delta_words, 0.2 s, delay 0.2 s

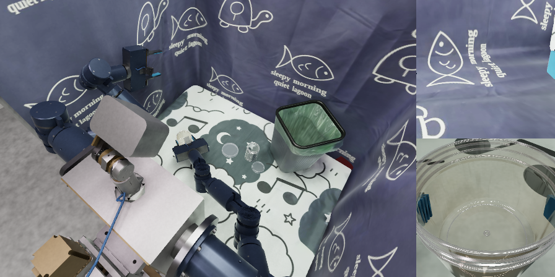R -123 975 679, -33 48 82, 93 -1 38, 79. L -210 599 808, 58 34 74, -19 94 -28, 92. Camera 1017, 0 82 58, 100 0 0

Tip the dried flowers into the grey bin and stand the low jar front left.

R down 4 tipaway 0 close 6 L right 0 tipaway 0 close 1
